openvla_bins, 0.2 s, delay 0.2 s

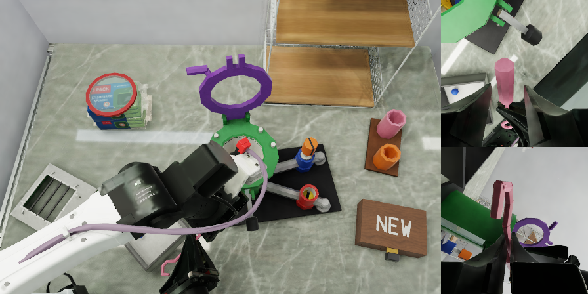R -61 186 720, -39 -68 62, -57 -35 -74, 5. L -9 128 687, 45 17 88, 61 66 -44, 40. Camera 869, -3 -43 -90

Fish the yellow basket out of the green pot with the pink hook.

128 128 128 128 128 128 0 128 128 127 128 128 128 120
